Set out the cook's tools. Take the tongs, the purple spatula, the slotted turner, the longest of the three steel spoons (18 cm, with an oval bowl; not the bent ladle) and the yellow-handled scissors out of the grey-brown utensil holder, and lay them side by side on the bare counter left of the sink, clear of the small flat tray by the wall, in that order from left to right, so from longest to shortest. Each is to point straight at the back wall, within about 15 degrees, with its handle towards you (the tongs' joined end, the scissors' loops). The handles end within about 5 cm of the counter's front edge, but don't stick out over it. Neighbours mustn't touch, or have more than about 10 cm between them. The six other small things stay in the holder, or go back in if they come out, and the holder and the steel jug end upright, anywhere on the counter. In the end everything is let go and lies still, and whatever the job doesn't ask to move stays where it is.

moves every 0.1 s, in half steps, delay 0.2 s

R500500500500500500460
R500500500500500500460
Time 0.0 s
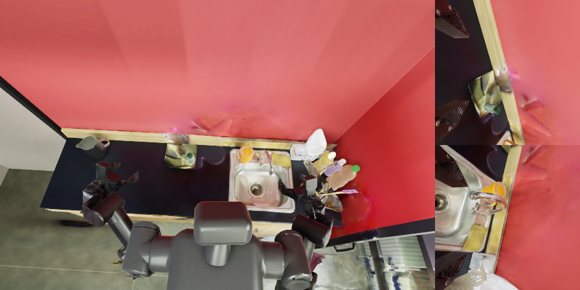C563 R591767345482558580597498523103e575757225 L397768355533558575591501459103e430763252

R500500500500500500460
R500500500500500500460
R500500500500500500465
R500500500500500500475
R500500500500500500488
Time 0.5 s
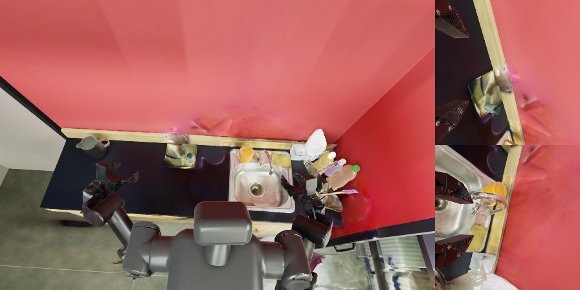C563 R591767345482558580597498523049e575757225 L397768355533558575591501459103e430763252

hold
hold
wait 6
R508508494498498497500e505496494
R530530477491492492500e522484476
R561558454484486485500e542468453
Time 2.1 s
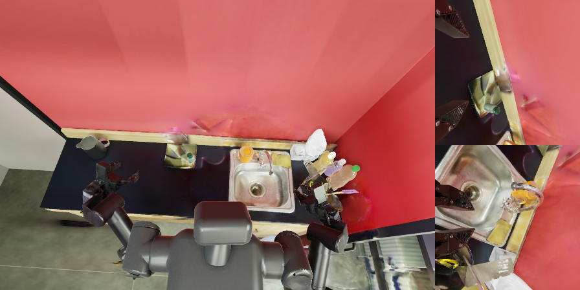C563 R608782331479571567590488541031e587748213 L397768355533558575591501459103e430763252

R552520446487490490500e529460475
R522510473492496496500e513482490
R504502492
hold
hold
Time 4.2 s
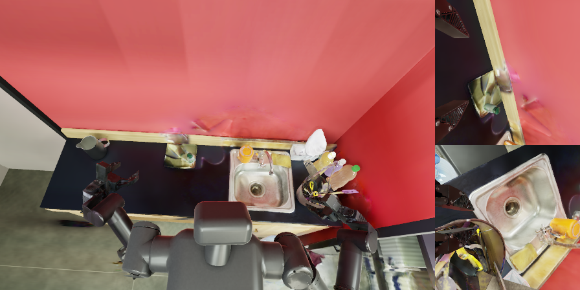C563 R623798320462581544561486578031e608734215 L397768355533558575591501459103e430763252

R496504505501498502470
R498500504500500500480
R499502498498502501494
R499502498498500501494
R499502498498500501494
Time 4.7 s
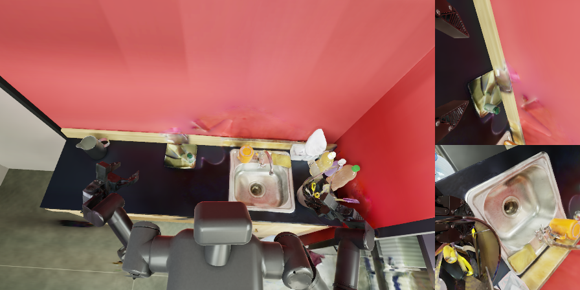C563 R622800321462581545560485578007e608735217 L397768355533558575591501459103e430763252

R496480498
R493456498
R488436491502492499494
R488426487506486498494
R487422477506478498494
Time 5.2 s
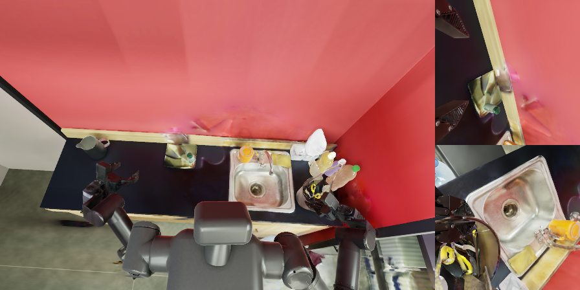C563 R620796319460582542560489579007e608734215 L397768355533558575591501459103e430763252

R485424466503474498494
R484426462505472496494
R484426462505472496494
R493454480503484498494
R501480502503494498494e511480494
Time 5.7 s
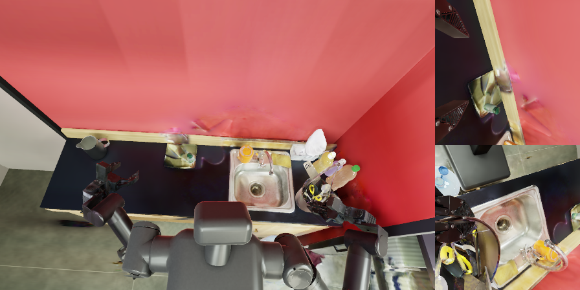C563 R615780310452581533543488590007e609729211 L397768355533558575591501459103e430763252

R500490507e510484497
R502490506
R500490507
R500488507
R500490507
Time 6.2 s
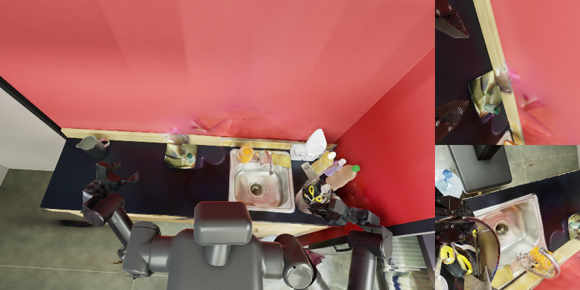C563 R615777307451582531539488592007e611726210 L397768355533558575591501459103e430763252

R499494506
R500496503
hold
hold
hold
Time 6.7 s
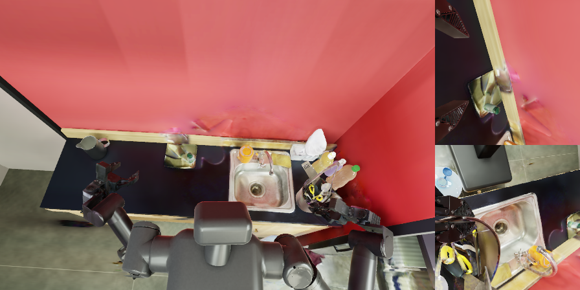C563 R615775308451581532538487592007e611726210 L397768355533558575591501459103e430763252

hold
R482510496500496500494e495504496
R436532485496482495494e488510494
R373558465492464493494e479516488
R319566449491448494494e472520486
R286556433495438496494e465524484
R273530429504436499494e460524480
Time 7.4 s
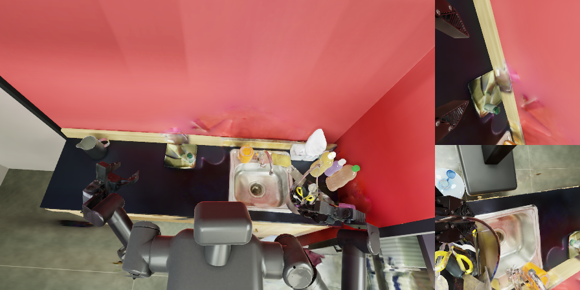C563 R599783305451585521521488597007e608728208 L397768355533558575591501459103e430763252

R280500431512440503494e459520479
R307476438515450506494e463516481
R350466451513462508494e468512484
R407472467510478507494e479508488
R459486486504492505494e488502491
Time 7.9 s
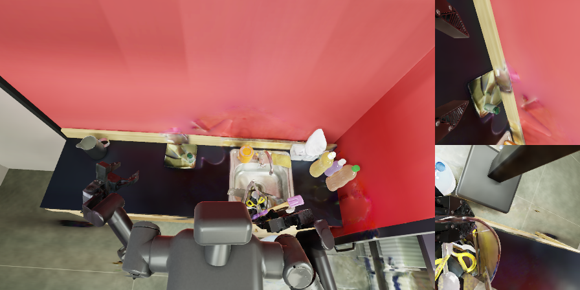C563 R550786290448585503472480594007e600733205 L397768355533558575591501459103e430763252

R488498494
R495502496
R495500496
R495500496
R496500498
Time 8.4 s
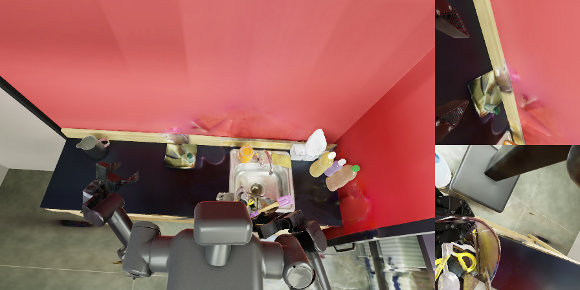C563 R542783287446584502466476591007e597734204 L397768355533558575591501459103e430763252

hold
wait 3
R496502505e497504502
R486508521500506503494e492518513
R471514542499512508494e486538528
R454520562497516512494e481554547
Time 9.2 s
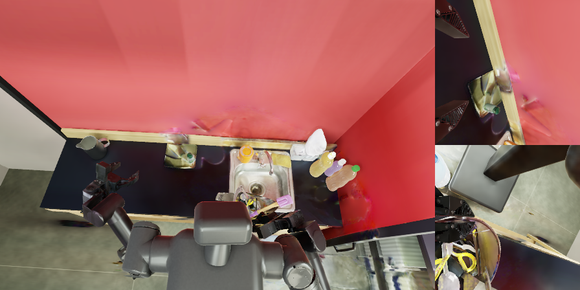C563 R541784287446584502467477591007e597735205 L397768355533558575591501459103e430763252

R438522577495516514494e476568568
R421520588495514514494e474574588
R407514596495510514494e468572604
R397510596496506511494e467566618
R392506592496504505494e465556627
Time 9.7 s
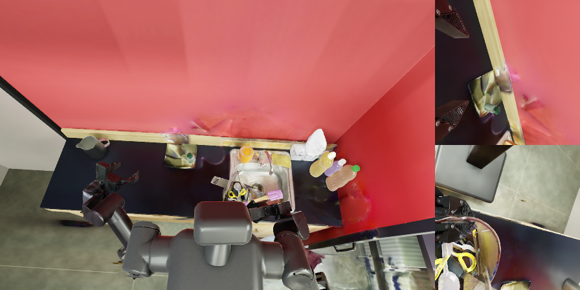C563 R527790304438578506483480596007e591748219 L397768355533558575591501459103e430763252

R392502582497502500494e465542627
R398498574501498494494e467528625
R411496565504496492494e469516619
R426494558507498490494e475506607
R445496547506498488494e479498588
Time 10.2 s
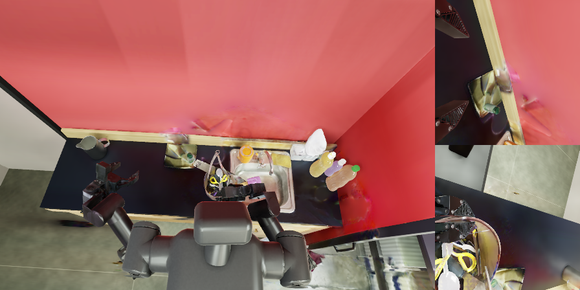C563 R502792324438578505487484598007e583760248 L397768355533558575591501459103e430763252

R462496536507498490494e485496569
R479496526505498494494e490496543
R494496515e494498519
R500498507
R502500506
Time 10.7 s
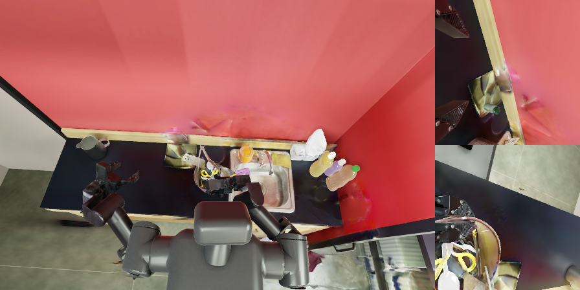C563 R491792332444582507485481597007e579760264 L397768355533558575591501459103e430763252

R502498506
R502498506
R502498506
R501498504
hold
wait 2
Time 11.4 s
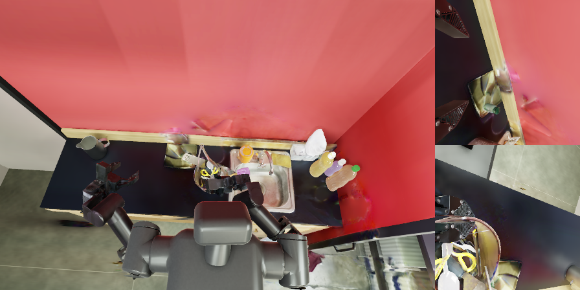C563 R491792333444583507485481597007e579760265 L397768355533558575591501459103e430763252

hold
R501512502
R500524500
R500530497
R502532496
R503532498e514496499
R503532498e514496499
R502520496500500497524
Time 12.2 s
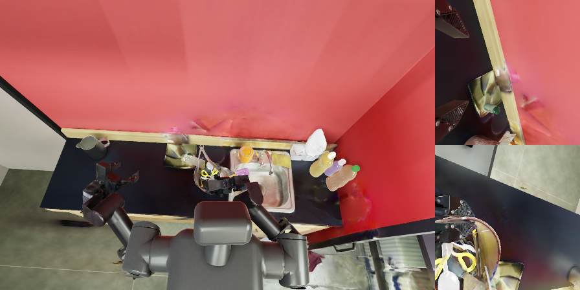C563 R491797333444582508485481597007e579760264 L397768355533558575591501459103e430763252

R500508497500500500524
R501508492497500500519
R504510492496500498507
R503510490
R501510492
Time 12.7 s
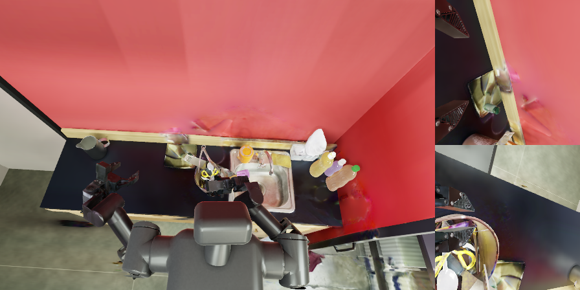C563 R491799334444582509485479597029e580759264 L397768355533558575591501459103e430763252

R502508493
R501504494
R522472493
R544440492
R556418498
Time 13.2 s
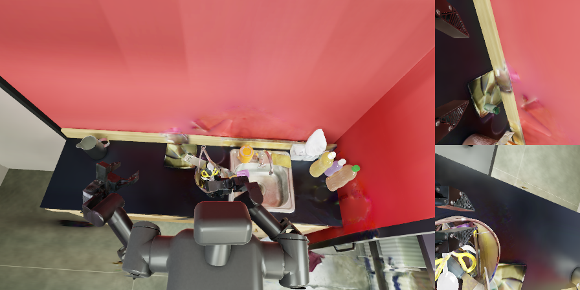C563 R492799333444583507485481597030e581759264 L397768355533558575591501459103e430763252

R558412497502502503500
R561410494506506515500
R566412491507510525500e563480437
R574418484506512531500e556478412
R575420486509514531500
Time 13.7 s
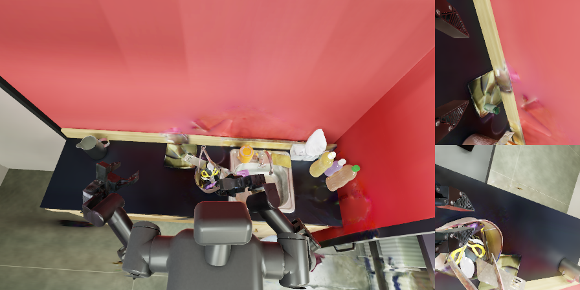C563 R505779330438578509488479597030e590756259 L397768355533558575591501459103e430763252

R575424483506516531500
R575424483504516532500
R575424486506516531500
R575426486506516531500
R547458492503512518500
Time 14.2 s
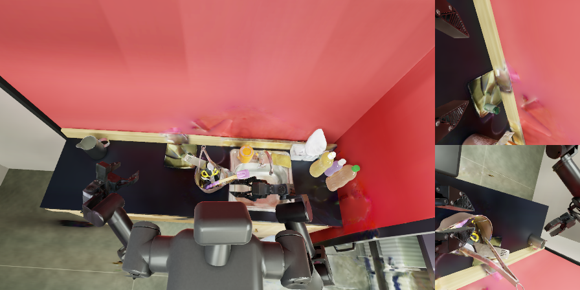C563 R521757325419555519504473596030e596753237 L397768355533558575591501459103e430763252

R521492502501508504500
hold
hold
hold
hold
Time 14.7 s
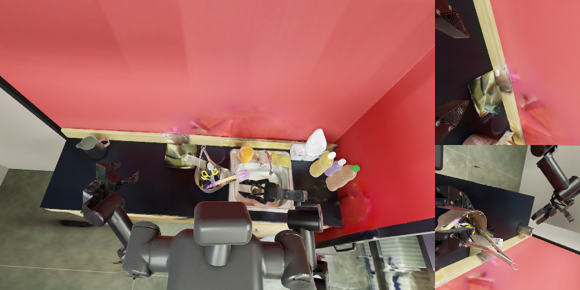C563 R529749323415546526513472595030e592752227 L397768355533558575591501459103e430763252

R524512505494506495500e512492496
R586542510481522482500e541472481
R660566512471540465500e572444466
R709566507468552454500e588420461
R718542500471552452500e587410466
R686514494479544458500e573418480
R620496497488528471500e548444491
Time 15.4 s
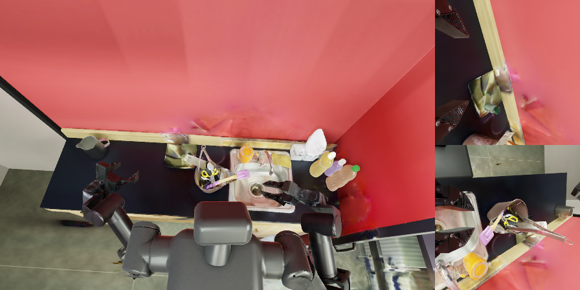C563 R562761326439570536537486592030e604742222 L397768355533558575591501459103e430763252

R548496497496510488500e520476497
R509498498
hold
hold
hold
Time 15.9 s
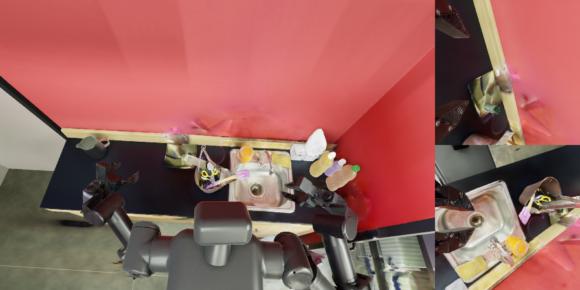C563 R583762325457582539550485585030e613732220 L397768355533558575591501459103e429763252

L504494505501502504500e497500502
L513478520504512515500e484496509
L529454541506524528500e464492519
L547434555510534543500e447486530
L565420563512544556500e435478534
L584418562512552566500e426470541
L600422552514556575500e418460544
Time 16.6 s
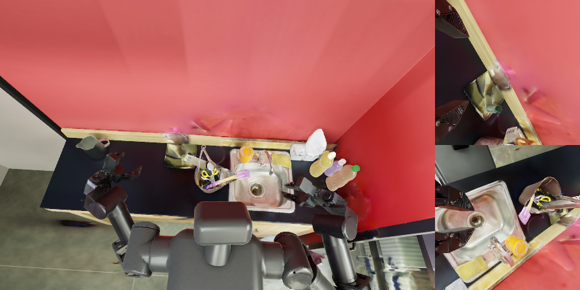C563 R583762325457582539550485585030e613732220 L404759363532562571579524444103e422760256

L609436538513560580500e415450544
L613456520511564584500e413440544
L607478502508564587500e416432541
L594502482505562586500e419426536
L575522466503558583500e426422528
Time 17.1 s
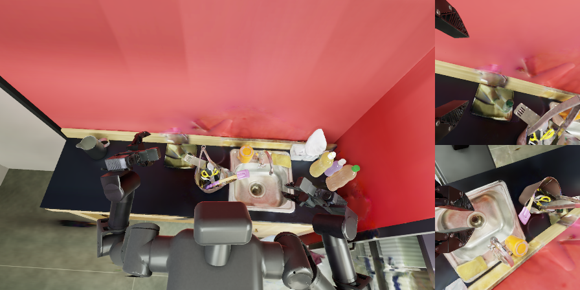C563 R583762325457582539550485585030e613732220 L430744373519574564509564424103e402749266

L552538456499554578500e433420521
L530548447497550572500e441420515
L509550446495544566500e449424509
L495550446492538556500e459432506
L485540454494530545500e468442501
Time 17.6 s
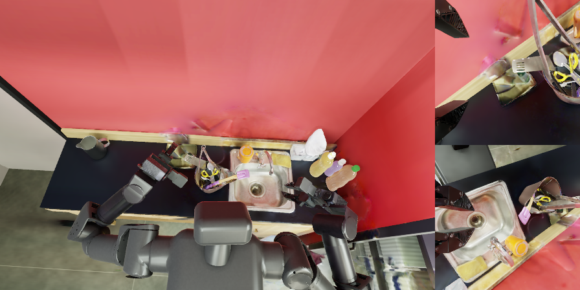C563 R583762325457582539550485585030e613732220 L444752363495579561433543439103e385731272

L482528466495520534500e477456500
L489518478497512520500e488474501
L495506494499504508500e494488499
hold
hold
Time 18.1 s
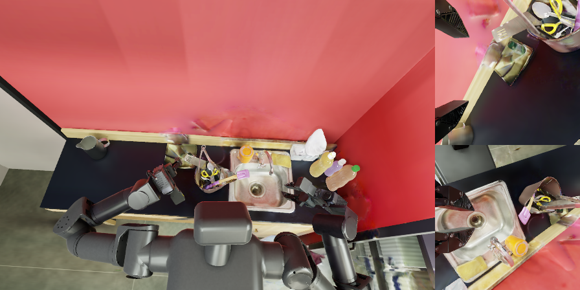C563 R583762325457582539550485585030e613732220 L441760354483578560413517453103e379719272

hold
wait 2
L503500500499502498500e497496500
L513502500499502496500e501498504
L528504504498504494500e505504514
L548508504497508490500e513512523
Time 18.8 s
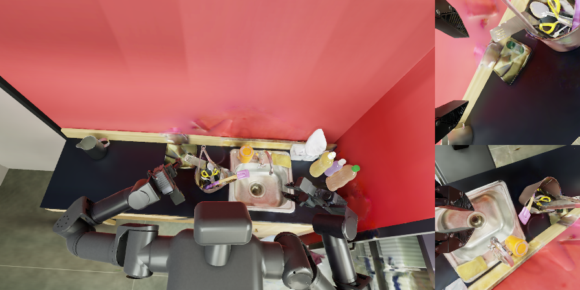C563 R583762325457582539550485585030e613732220 L442760354484579559413517453103e379719273

L563506507498512487500e516514531
L575506506496514488500e520512540
L586504505495516486500e524510552
L599500505495520486500e527506559
L602498503497522490500e532500566
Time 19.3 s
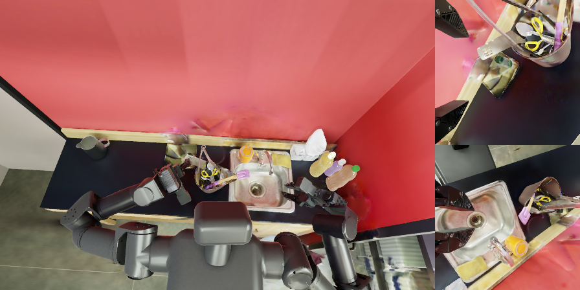C563 R583762325457582539550485585030e613732220 L456763354496583556411523460103e383721280

L604496499497524492500e534490572
L601496494496526495500e537480575
L594496494500528500500e538470577
L582498493499528506500e538458577
L567504492500526510500e540446575
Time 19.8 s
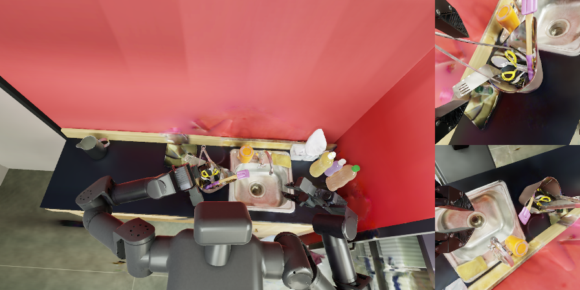C563 R583762325457582539550485585030e613732220 L481765352513585550407528477103e390719296

L549504498502522513500e540436570
L529510498503520520500e538428564
L509510508505518524500e537424555
L492512516505514524500e533420543
L475510524507510525500e529420535
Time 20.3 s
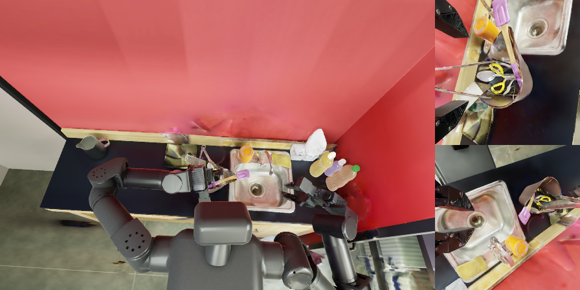C563 R583762325457582539550485585030e613732220 L494769349513588546401516496103e400706312

L465504529509506526500e528422527
L460500533508504524500e524428519
L457498533507502520500e518436511
L460496530508500517500e515446506
L467496523505500514500e512460503
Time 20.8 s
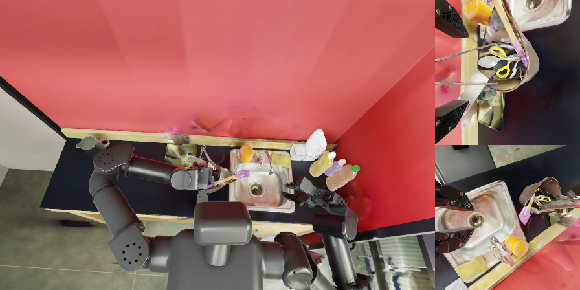C563 R583762325457582539550485585030e613732220 L486772354498587549400496503103e406689320

L481494514503500508500e507476502
L490496507e503490500
hold
hold
hold
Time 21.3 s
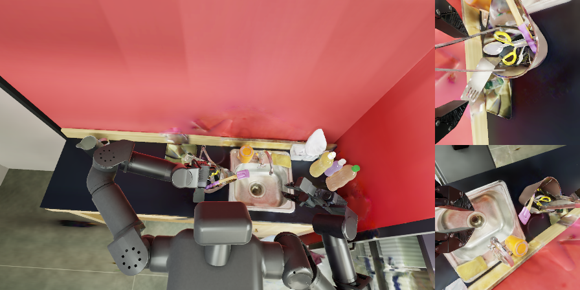C563 R583762325457582539550485585030e613732220 L481772358491585552401488502103e408681320

hold
L500502500500500500481
L500504503501500502481
L500506503501500502467
L498508504501500502476
L498508504498498501467
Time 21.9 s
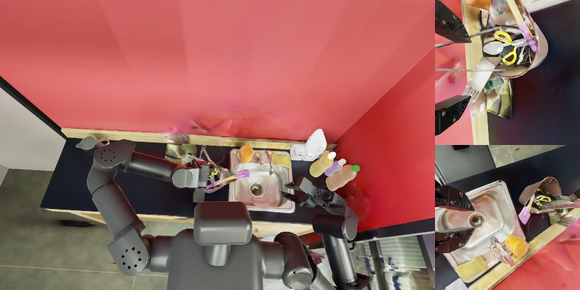C563 R583762325457582539550485585030e613732220 L481772359490585552401487502086e409681321

L498508504498498501477
L499510506500500500473
L499516508500500500482
L497522510501500502489
L497524510
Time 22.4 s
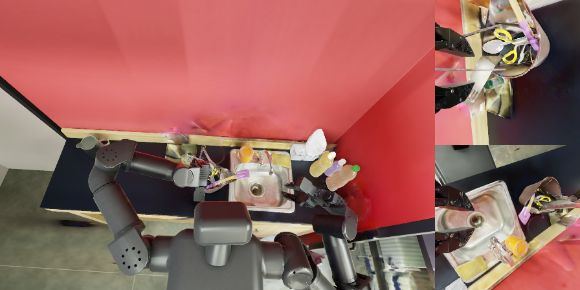C563 R583762325457582539550485585030e613732220 L480774360489585552401487501043e409682321

L497526510
L497526512
L497526512
L496526511
L496516505498500501464
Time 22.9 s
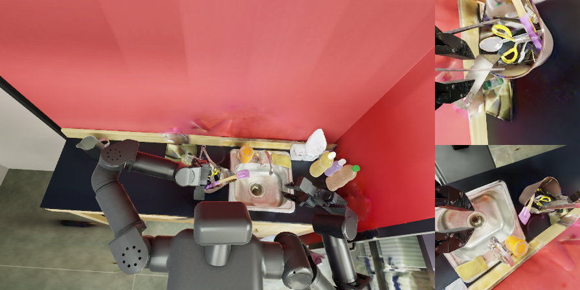C563 R583762325457582539550485585030e613732220 L480779364489584553401486501036e411684322

L497508500498500501464
L502502499500502500475
L502502499500502500495
L496504495
L496504495
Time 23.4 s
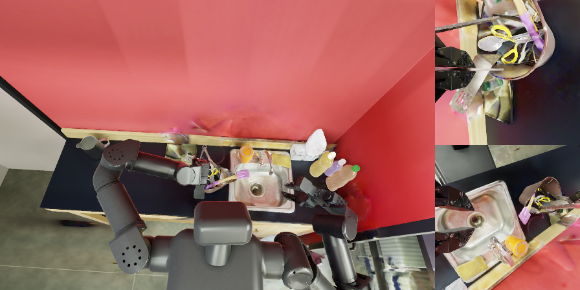C563 R583762325457582539550485585030e613732220 L480782365489584553401487501005e411685323

L495504496
L499478486509498506496
L502452473520498513496
L512430476524502512496
L515416486526502511496
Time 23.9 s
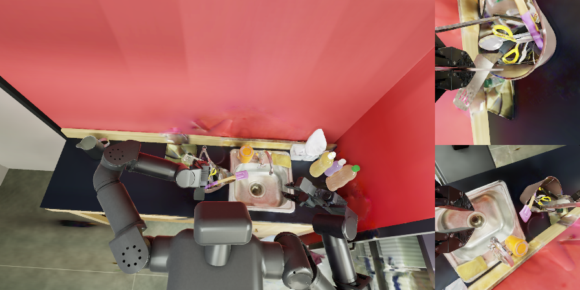C563 R583762325457582539550485585030e613732220 L478779364485581557402482499005e412685323

L513406500518500507496
L514402509508500504496
L516390521502500499496e502412483
L516388521498498497496e496404475
L513380523
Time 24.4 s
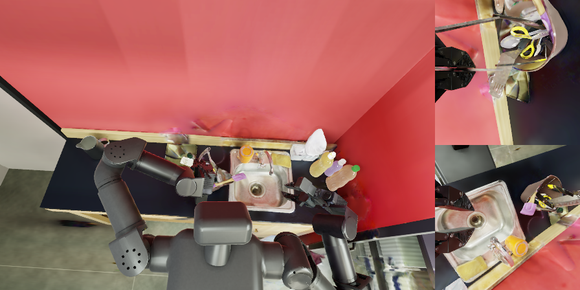C563 R583762325457582539550485585030e613732220 L479760360477573564404473497005e416676323

L512382519506500495496
L508426511505500496496
L508464511506500495496e499474488
L505490504e502484493
L505492504
